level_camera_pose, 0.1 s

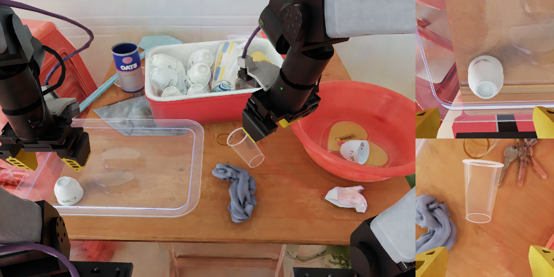R 106 392 435, -18 96 20, 82 3 57, 61. L -275 410 370, 1 100 -1, 100 -1 -5, 72. Camera 499, -2 69 72, 100 2 0
R526598359482596520582503557061 L431602342501600499600499495072

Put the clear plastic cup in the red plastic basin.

R523599362484595526586500551062 L431602343501600500600499495071
